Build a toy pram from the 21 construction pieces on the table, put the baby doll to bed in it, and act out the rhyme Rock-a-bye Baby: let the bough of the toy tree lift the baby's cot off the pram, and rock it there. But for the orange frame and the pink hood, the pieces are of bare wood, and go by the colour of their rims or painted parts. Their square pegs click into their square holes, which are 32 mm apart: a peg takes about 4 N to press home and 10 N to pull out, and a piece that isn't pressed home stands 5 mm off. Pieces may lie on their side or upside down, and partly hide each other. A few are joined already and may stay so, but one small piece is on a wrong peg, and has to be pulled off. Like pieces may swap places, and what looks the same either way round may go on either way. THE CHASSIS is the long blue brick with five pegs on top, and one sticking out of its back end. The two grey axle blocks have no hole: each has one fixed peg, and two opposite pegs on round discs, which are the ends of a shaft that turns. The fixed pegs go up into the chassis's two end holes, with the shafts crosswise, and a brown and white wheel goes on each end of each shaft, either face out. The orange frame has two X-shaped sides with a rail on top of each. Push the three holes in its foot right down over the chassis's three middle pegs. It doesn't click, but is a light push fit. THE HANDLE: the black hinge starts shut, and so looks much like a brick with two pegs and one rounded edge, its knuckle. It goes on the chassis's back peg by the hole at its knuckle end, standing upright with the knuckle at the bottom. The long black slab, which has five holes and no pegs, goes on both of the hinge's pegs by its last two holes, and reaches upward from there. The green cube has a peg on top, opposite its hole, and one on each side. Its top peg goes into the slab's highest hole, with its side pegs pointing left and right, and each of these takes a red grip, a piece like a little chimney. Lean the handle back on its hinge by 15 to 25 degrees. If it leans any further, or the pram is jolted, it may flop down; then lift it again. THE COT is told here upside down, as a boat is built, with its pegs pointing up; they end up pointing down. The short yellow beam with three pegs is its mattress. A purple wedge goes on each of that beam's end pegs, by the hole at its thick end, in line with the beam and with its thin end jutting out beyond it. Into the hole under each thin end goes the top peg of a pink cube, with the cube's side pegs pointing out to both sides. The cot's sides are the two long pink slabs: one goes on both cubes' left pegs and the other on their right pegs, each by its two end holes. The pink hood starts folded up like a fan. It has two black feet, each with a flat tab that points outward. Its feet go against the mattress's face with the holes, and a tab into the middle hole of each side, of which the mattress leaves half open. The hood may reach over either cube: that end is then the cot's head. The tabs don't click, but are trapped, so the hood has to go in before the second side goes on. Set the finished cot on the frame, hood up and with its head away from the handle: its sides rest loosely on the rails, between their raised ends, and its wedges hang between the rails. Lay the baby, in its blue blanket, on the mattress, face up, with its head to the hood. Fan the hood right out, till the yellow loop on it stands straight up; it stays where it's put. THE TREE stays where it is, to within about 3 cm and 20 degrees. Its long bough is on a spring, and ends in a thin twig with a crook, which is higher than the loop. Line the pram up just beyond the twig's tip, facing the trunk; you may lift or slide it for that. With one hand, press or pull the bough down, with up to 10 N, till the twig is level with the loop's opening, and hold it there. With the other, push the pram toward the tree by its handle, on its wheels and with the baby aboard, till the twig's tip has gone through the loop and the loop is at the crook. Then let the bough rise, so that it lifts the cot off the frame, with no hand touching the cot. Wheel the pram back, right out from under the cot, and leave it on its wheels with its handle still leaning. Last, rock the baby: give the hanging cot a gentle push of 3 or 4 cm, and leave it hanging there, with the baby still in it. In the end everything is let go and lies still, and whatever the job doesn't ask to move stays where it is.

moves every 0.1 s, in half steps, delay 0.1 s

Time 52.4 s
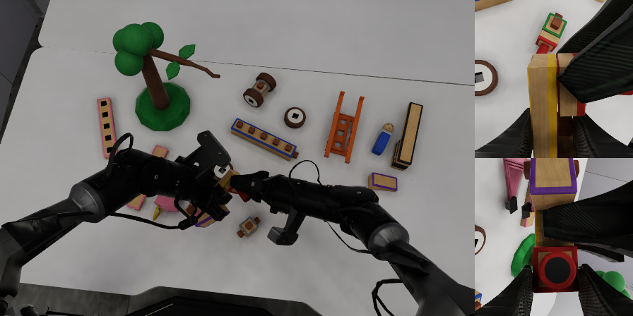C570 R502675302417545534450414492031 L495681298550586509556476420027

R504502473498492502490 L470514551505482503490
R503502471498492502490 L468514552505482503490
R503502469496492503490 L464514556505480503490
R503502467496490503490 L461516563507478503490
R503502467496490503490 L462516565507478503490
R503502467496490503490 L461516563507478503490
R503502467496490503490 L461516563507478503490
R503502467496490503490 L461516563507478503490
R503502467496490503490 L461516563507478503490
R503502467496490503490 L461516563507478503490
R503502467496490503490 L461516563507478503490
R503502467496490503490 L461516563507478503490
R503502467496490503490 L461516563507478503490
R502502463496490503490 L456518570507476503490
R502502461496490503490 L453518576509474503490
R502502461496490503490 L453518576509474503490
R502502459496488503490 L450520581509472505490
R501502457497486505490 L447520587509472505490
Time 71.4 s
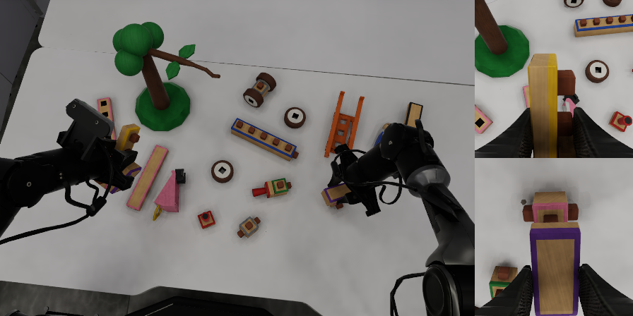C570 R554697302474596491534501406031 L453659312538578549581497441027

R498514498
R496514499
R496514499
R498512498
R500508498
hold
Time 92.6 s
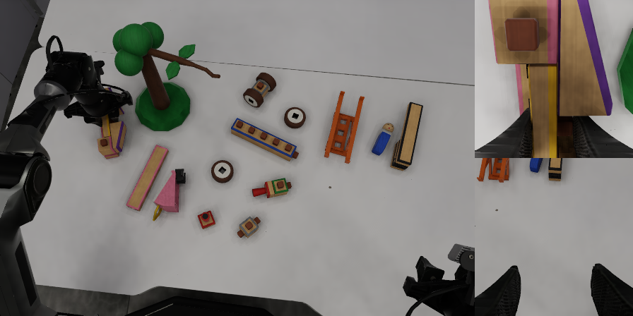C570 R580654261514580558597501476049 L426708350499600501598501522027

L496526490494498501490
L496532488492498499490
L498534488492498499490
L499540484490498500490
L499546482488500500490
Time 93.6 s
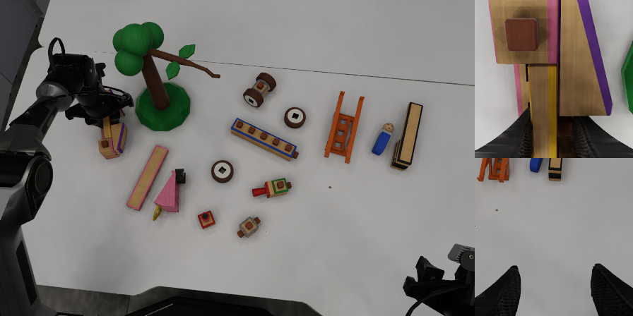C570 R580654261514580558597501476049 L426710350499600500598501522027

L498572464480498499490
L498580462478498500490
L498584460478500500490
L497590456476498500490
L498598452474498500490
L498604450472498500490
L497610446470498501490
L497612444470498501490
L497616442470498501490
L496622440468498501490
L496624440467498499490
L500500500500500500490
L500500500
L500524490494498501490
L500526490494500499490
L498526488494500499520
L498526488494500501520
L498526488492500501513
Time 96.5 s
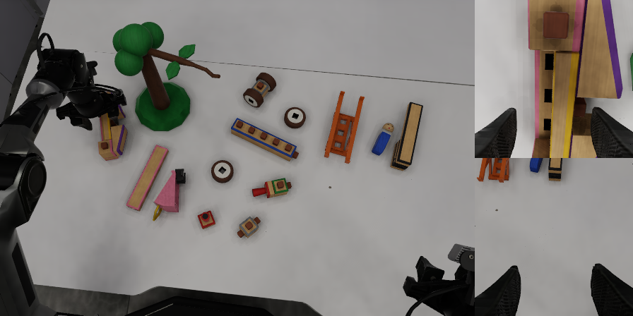C570 R580654261514580558597501476049 L421704348499600498597501526059

L382378460525466506500
L384384448528466508500
L387386441530466509500
L391390428530466511500
L396392419530464511500
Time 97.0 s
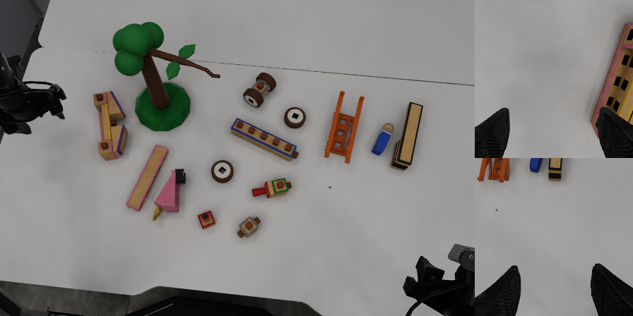C570 R580654261514580558597501476049 L398682337494599511588500547064

L404398408530464513500
L409404399531462515500
L419412387531462517500
L426416378531460517500
L438426368533460519500
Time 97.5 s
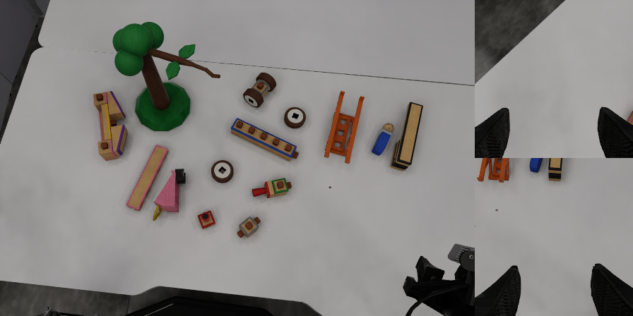C570 R580654261514580558597501476049 L379665316481595525573497568064

L448432363534460521500
L463448356532458525500
L474458352533458527500
L494480359533462529500
L511498367533466531500
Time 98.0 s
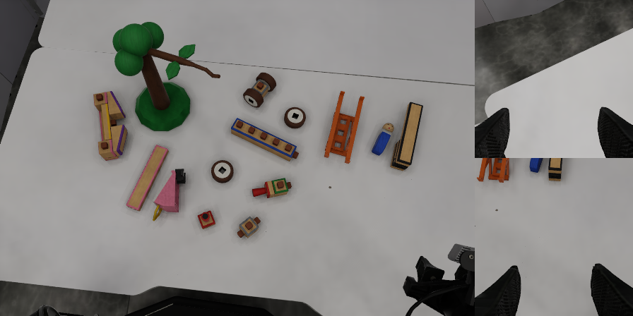C570 R580654261514580558597501476049 L371657286460586533551490585064

L536522433524494524500
L552536496517520516500
L569532566505546503500
L580526605495560497500
L594522619489564494500
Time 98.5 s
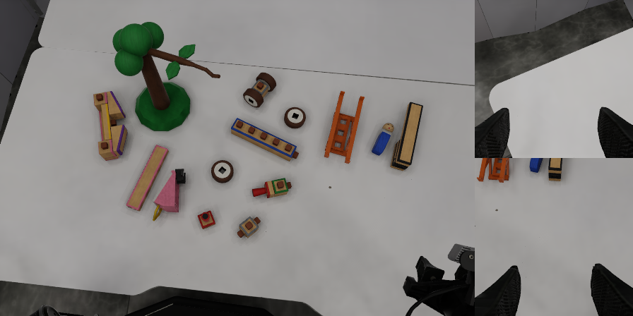C570 R580654261514580558597501476049 L381664279457579544558487580064

L600520620487564492500
L611518612487562494500
L620520602487560494500
L632524588485558496500
L638526579486556498500
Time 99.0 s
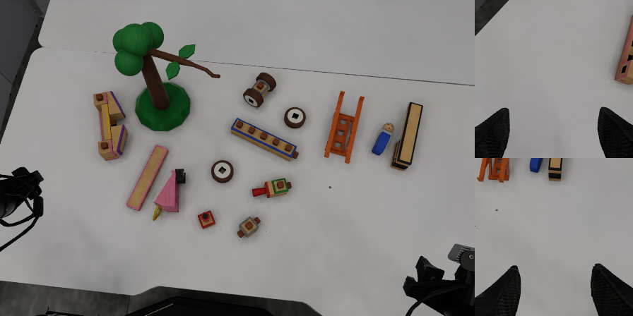C570 R580654261514580558597501476049 L403672300483588544587492548064

L644530562486554498500
L648532551488552500500
L649534535488550502500
L652536524488550502500
L647536509490548502500
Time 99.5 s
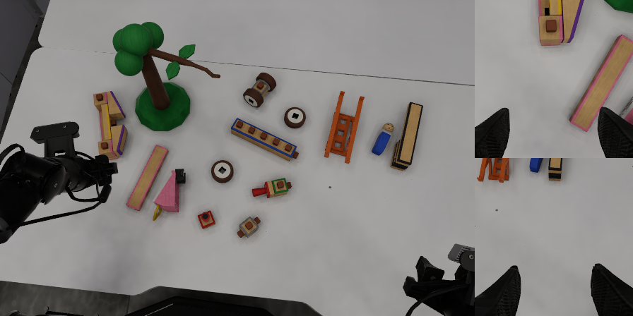C570 R580654261514580558597501476049 L432683310498595533599498512064

L641538498490546502500
L628534488492540503500
L617532485494536501500
L588530490498526500500
L562530498500518498500
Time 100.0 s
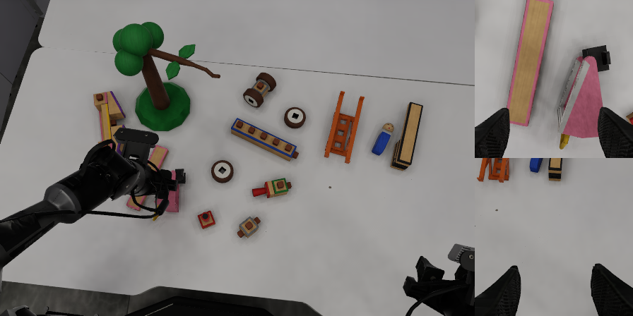C570 R580654261514580558597501476049 L458693307502598522598502482064

L537514504504510497500
L524500508505504495500
L516488510507502495500
L512486510507500495500
L511486508505500495500
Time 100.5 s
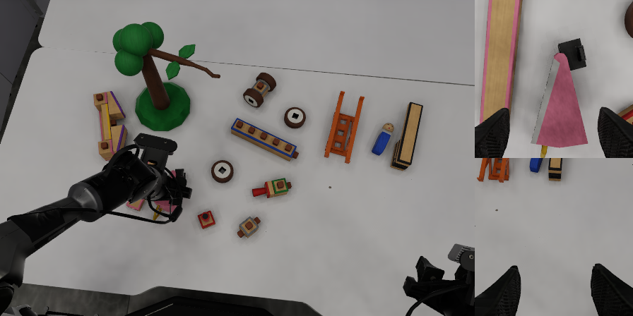C570 R580654261514580558597501476049 L462698306503598520597502477064

L511486508506500497500
L509486509
L507488507
L503492504
L502494502
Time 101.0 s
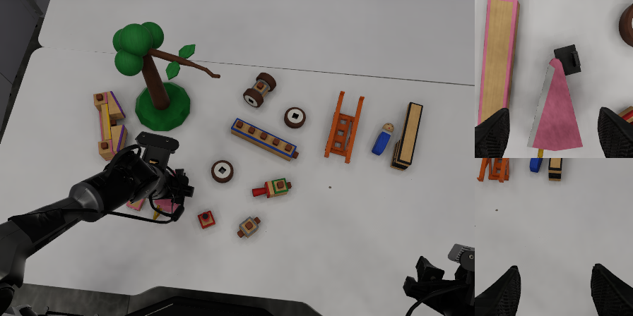C570 R580654261514580558597501476049 L464697307504598522597501477064

L500494502
L500496502
hold
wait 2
L501502506502502498500
L502506512504502497500
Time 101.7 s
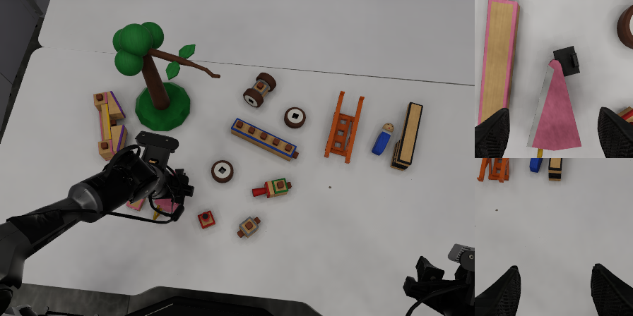C570 R580654261514580558597501476049 L464696307504597522597501477064

L502508514
L500512512504502497500
L500526510
L497540509
L494550503
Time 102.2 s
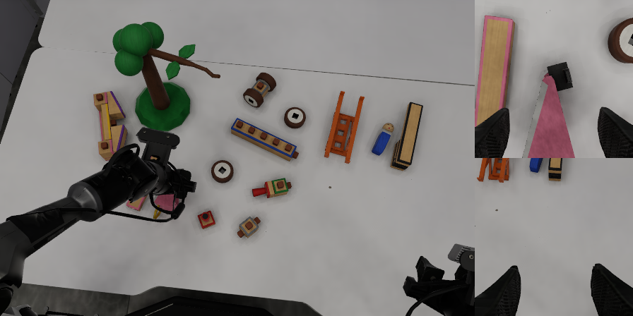C570 R580654261514580558597501476049 L466696310508596527597498476065

L491552497495500505500
L489544496495500505500
L489538494495500505500
L489528492494500503500
L489524492494498503500
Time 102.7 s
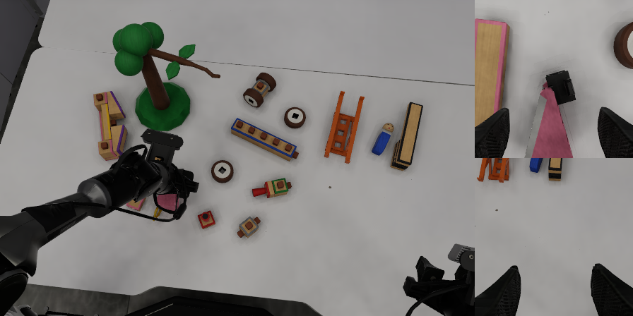C570 R580654261514580558597501476049 L466702312508596527597499475065

L488522490494498503460
L488520490495498505460
L488520490495500505472
L488520490495500505491
L490518489494500503500
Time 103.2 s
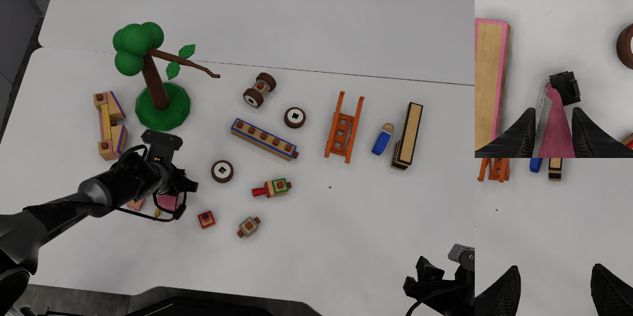C570 R580654261514580558597501476049 L466702312508596527597499475025

L492514491
L492514491
L494506491
L496498490
L498484490
L498470490
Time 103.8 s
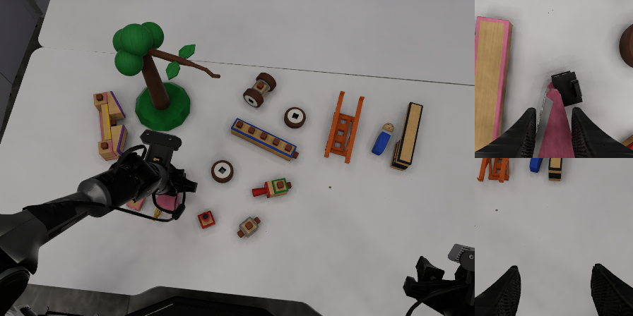C570 R580654261514580558597501476049 L465703312508596527597499476025

L501458492
L503446495
L511448504
L515458508505502495500
L515468508505502495500
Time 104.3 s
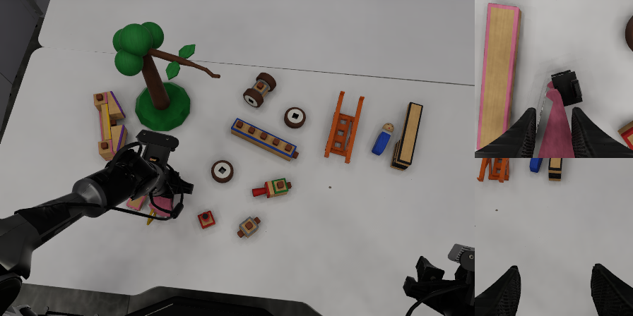C570 R580654261514580558597501476049 L463700309504597523597501476025

L515472508505502495500
L513472508505500495500
L514472510505500495500
L511476508505500495500
L507486505
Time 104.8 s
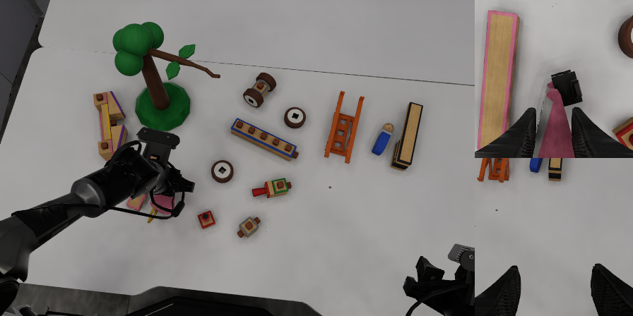C570 R580654261514580558597501476049 L464697310505597524597501476025

L504494501
hold
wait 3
L498510500
L498518500
L498526502
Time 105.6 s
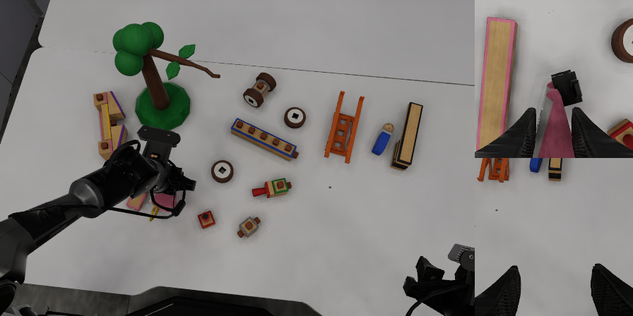C570 R580654261514580558597501476049 L465696310507596526597500476025

L494536503
L494544499
L492544499
L492536499
L490526500
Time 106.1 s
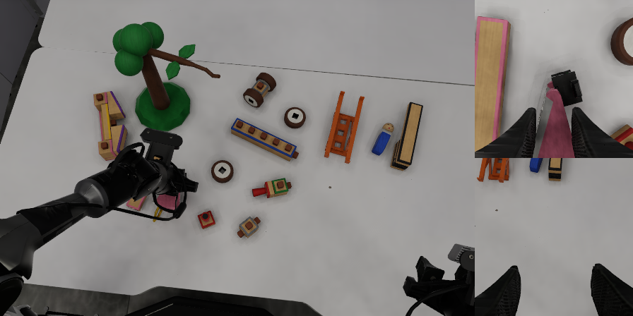C570 R580654261514580558597501476049 L466700311508596526597499475025

L490520500
L490518500498500502522
L489518498499500504522
L489518498499500504513
L491514497
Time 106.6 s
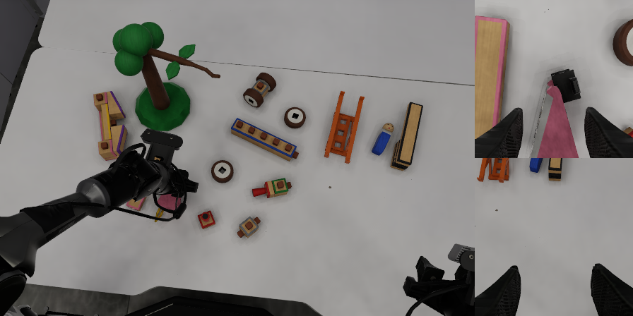C570 R580654261514580558597501476049 L466701311508596526597499475045

L494508499
L498504500
hold
L499504494490500502500
L498506490480500503500
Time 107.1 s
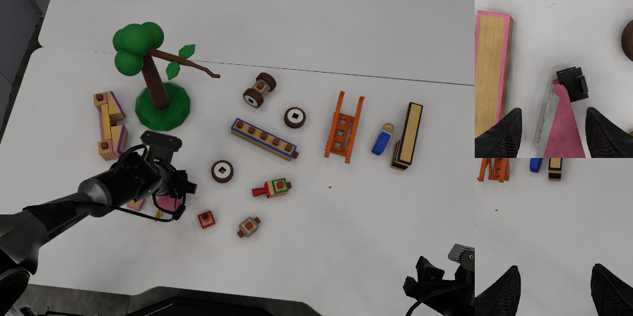C570 R580654261514580558597501476049 L465703311506597525597500475046

L498506486473500506500
L499504484469500507500
L501502482467500507500
L501502482466502505500
L504500485476502504500
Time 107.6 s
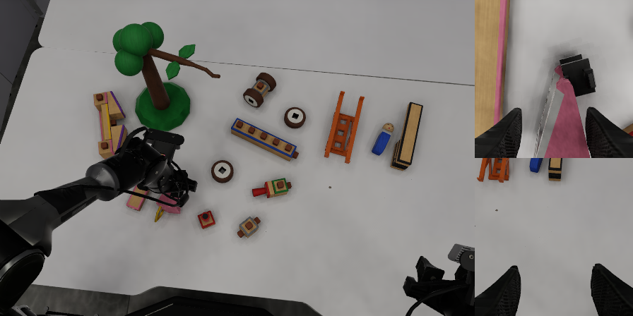C570 R580654261514580558597501476049 L464705309502600509597500476046

L505498491486502500500
L505494495494500499500
L506494497
L506492499
L506492499
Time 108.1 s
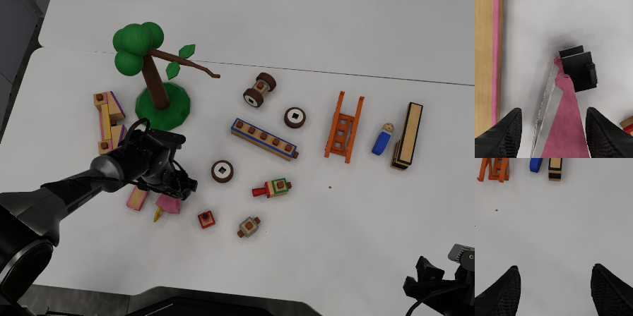C570 R580654261514580558597501476049 L464706308500600501597500476046

L504494499
L502496500
hold
hold
hold
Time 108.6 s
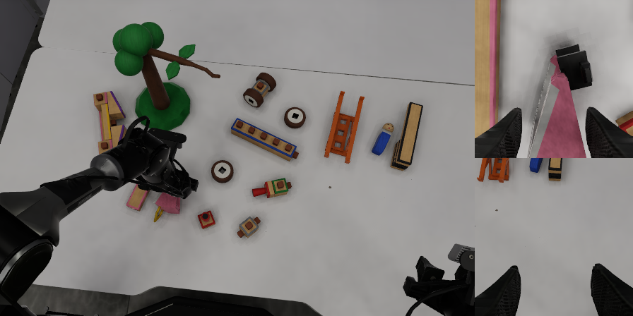C570 R580654261514580558597501476049 L464705307501600500597499476046

hold
L506502499500504500500
L510502500498506500500
L510502498498506500500
L508502497
L505502495498502500482
L503502495500502500482
L503504495500502500490
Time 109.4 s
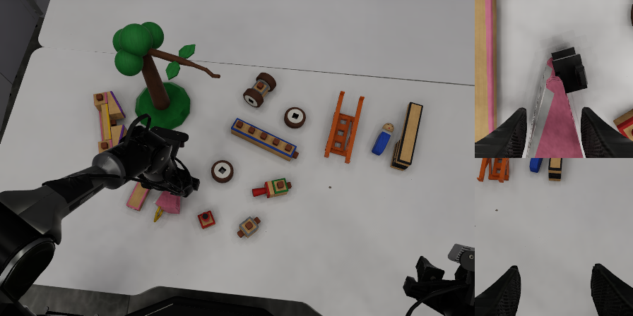C570 R580654261514580558597501476049 L465705308501600500597499474035

L503504495
L504504497
L502504498
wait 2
L500496498
L499488496
L500476498
L500462500
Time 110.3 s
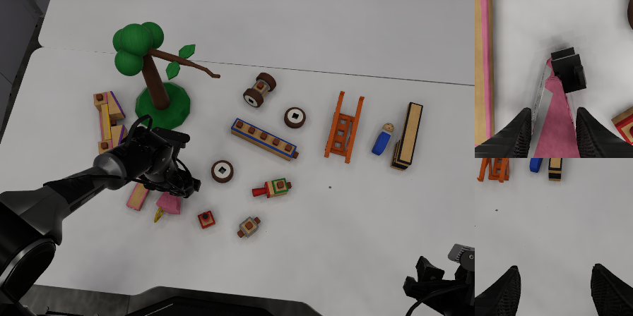C570 R580654261514580558597501476049 L466705307501600499596499474032

L500450502
L501442506
L503454508
L503468506
L501478506
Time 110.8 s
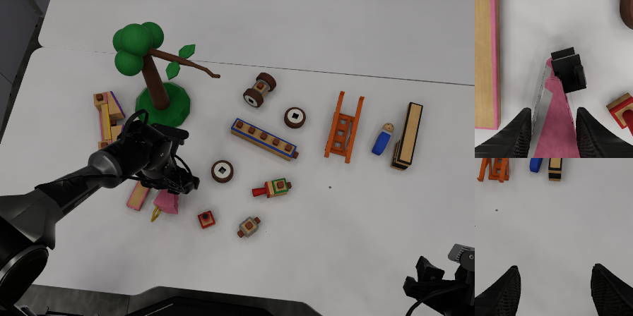C570 R580654261514580558597501476049 L465699307500600498596499473032

L503482506
L503482506
L503482506
L501484506
L501490504
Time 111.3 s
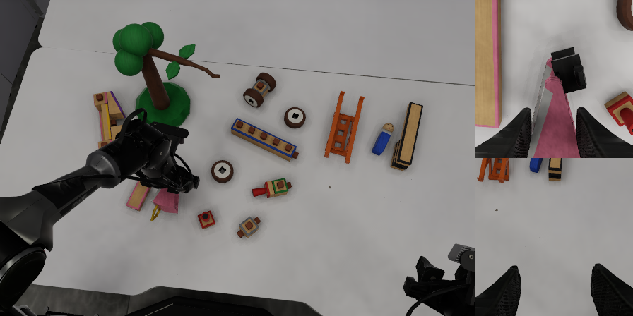C570 R580654261514580558597501476049 L466697307501600499596499473032

L500496502
hold
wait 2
L485480508500498500500
L473460519502496500500
L439446534504490499500
